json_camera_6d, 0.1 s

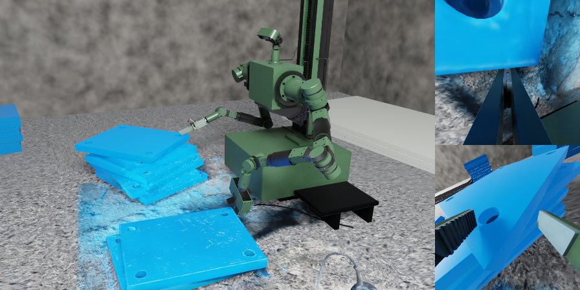R -215 -74 2307, -87 46 -18, -21 -3 98, 86. L 82 306 1740, -16 78 61, -29 -62 73, 0. Camera 965, 0 -94 -34
{"right": {"position": [-0.215, -0.074, 2.307], "rotation": [-0.441, -0.889, -0.121, -0.214, -0.026, 0.976], "gripper": 0.086}, "left": {"position": [0.082, 0.306, 1.740], "rotation": [-0.945, 0.061, -0.321, -0.287, -0.623, 0.728], "gripper": 0.000}}

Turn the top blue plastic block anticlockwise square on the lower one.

{"right": {"position": [-0.216, -0.075, 2.307], "rotation": [-0.440, -0.890, -0.121, -0.215, -0.026, 0.976], "gripper": 0.086}, "left": {"position": [0.074, 0.301, 1.741], "rotation": [-0.941, 0.054, -0.334, -0.293, -0.624, 0.725], "gripper": 0.000}}
